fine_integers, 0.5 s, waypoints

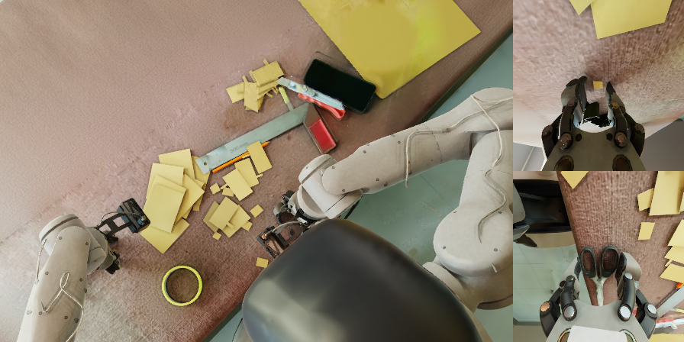R 230 -112 12, 0 26 -96, 100 0 0, 66. L 433 241 13, 0 0 -100, -100 2 0, 30. Camera 194 25 1173, 15 -12 -98, -64 -77 0
22978,-11230,1206,-20830,-20767,-2835,6573,43301,24090,1259,21993,-22425,-32,3038

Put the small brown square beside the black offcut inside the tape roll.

22971,-11244,1200,-20811,-20782,-2828,4022,43497,24041,1260,22000,-22393,-78,2803
